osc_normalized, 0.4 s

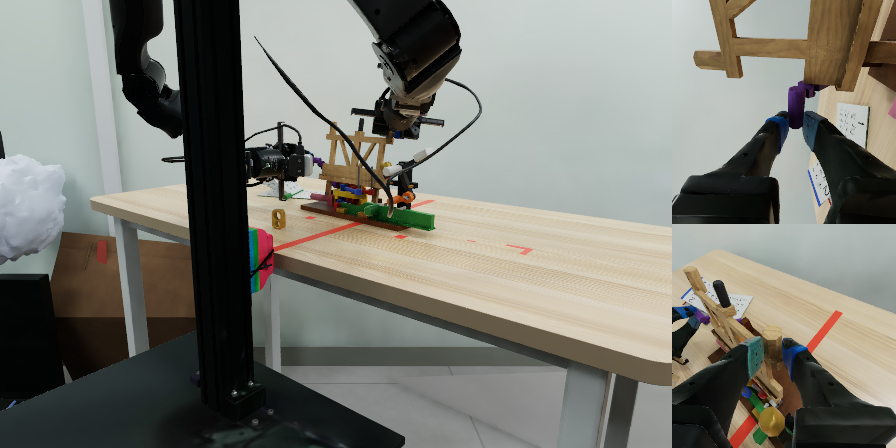R 399 -32 174, 68 63 -37, 64 -76 -12, 15. L 386 169 105, 99 -10 -2, -2 -2 -100, 12. Camera -400 -547 230, 75 61 -25, 63 -77 0

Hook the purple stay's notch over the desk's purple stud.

[0.002, -0.002, 0.001, 0.004, 0.008, 0.004, 0.37, 0.002, 0.000, -0.003, -0.004, -0.004, -0.010, 0.51]
